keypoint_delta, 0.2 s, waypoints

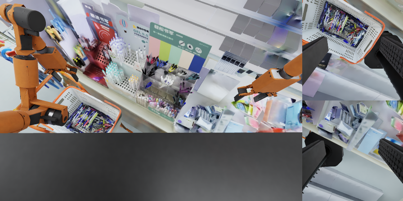R 394 536 252, -1 100 3, 100 1 -2, 72. L -393 597 381, 0 100 -4, 100 0 0, 72. Base. Camera 998, 1 91 42, 100 -1 0

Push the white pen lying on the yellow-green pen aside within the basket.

R501514500500501500500501500 L500512500500501502500501501 B500500500
